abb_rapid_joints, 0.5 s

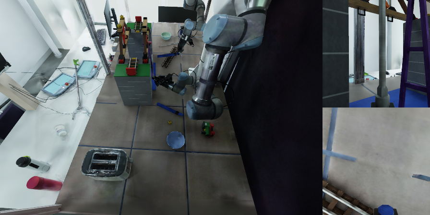R joints 8 -94 129 -78 82 -110, 247 -267 95, 25 6 -97, -25 97 0, 21. L joints -14 -112 -97 -6 40 -194, 485 161 117, 86 -51 0, -51 -86 0, 20. Camera 384 1118 1019, 2 -57 -82, -100 -5 1
T_ROB_R: MoveAbsJ [8.2,-93.9,129.5,-77.6,82.4,-109.6], vmax, fine, tool0;
T_ROB_R: g_MoveTo 20.6;
T_ROB_L: MoveAbsJ [-14.2,-111.5,-97.4,-5.7,40.4,-193.9], vmax, fine, tool0;
T_ROB_L: g_MoveTo 19.9;

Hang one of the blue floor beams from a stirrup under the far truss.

T_ROB_R: MoveAbsJ [8.7,-93.3,130.5,-78.8,83.1,-111.0], vmax, fine, tool0;
T_ROB_R: g_MoveTo 0.0;
T_ROB_L: g_MoveTo 0.4;
